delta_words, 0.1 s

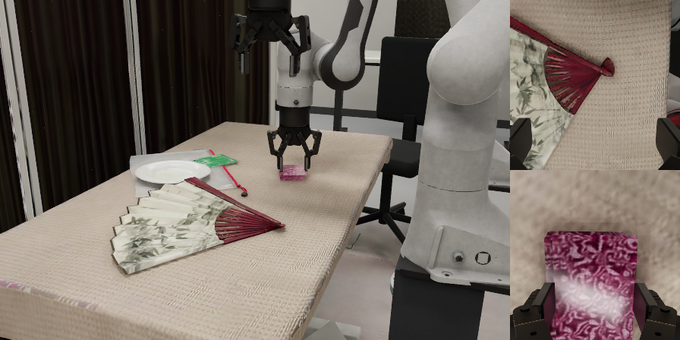R 100 393 1263, 1 100 -1, 100 -1 1, 53. L 25 118 942, 0 100 0, 93 0 -38, 85. Camera 422, 0 31 95, 100 0 0

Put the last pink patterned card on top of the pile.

R left 6 down 4 near 1 tipaway 1 cw 1 tipleft 1 close 10
